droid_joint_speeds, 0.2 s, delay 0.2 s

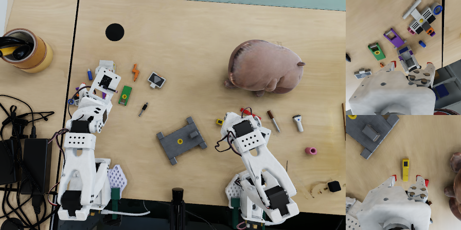R joints -31 -20 28 75 -39, 157 -123 45, 7 -3 -100, 96 -25 8, 37. L joints -5 -36 45 45 64, 214 210 73, 59 4 -81, 35 88 30, 53. Camera 101 17 669, 12 1 -99, 7 -100 0

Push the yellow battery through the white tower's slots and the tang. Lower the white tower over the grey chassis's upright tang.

[0.07, -0.07, 0.05, -0.03, 0.00, 0.69, 0.00, 0.41, -0.52, 0.16, 0.67, 0.55]
